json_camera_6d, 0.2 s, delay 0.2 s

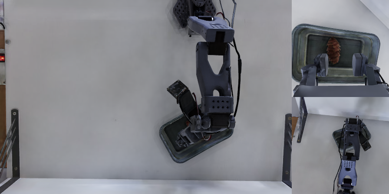R 119 81 668, -5 19 98, -79 60 -15, 48. Camera 729, 1 7 -100
{"arm": {"position": [0.119, 0.081, 0.668], "rotation": [0.614, 0.780, -0.119, -0.788, 0.597, -0.153], "gripper": 0.048}}

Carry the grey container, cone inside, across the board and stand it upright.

{"arm": {"position": [0.113, 0.068, 0.644], "rotation": [0.790, 0.606, -0.096, -0.611, 0.761, -0.217], "gripper": 0.038}}
